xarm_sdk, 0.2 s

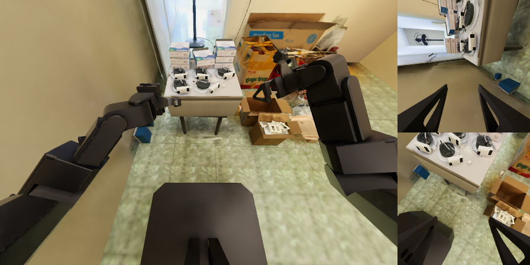R 585 -237 161, 49 29 -82, 50 -87 0, 99. L 583 194 150, 91 0 -41, -41 -1 -91, 60. Base. Camera 221 27 463, 51 0 -86, 0 -100 0
right.set_servo_cartesian([584.9, -237.2, 160.6, -179.7, -34.9, 29.6])
right.set_gripper_position(842)
left.set_servo_cartesian([583.3, 193.5, 150.4, -114.1, -0.5, -89.8])
left.set_gripper_position(512)
base.move(0.0, 0.0, 0.0)

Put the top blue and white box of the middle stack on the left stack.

right.set_servo_cartesian([585.0, -237.0, 160.6, -179.6, -34.9, 29.6])
left.set_servo_cartesian([583.3, 193.6, 150.4, -114.1, -0.5, -89.8])
left.set_gripper_position(527)
base.move(10.2, -0.3, 0.0)
